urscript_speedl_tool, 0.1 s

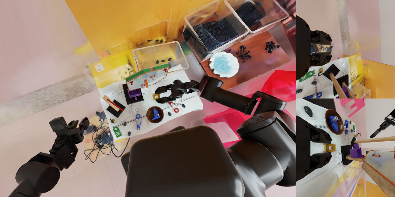R 61 883 258, -85 52 -11, -13 0 99, 33. L -360 769 89, -16 77 62, 97 0 25, 27. Camera 900, 1 96 27, 100 -1 0

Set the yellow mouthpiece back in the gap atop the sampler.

speedl(in_tool([0.019, 0.004, -0.011, 0.00, 0.00, 0.00]), a=5) # right
rq_move(173) # right
speedl(in_tool([0.000, 0.000, 0.000, 0.00, 0.00, 0.00]), a=5) # left
rq_move(167) # left
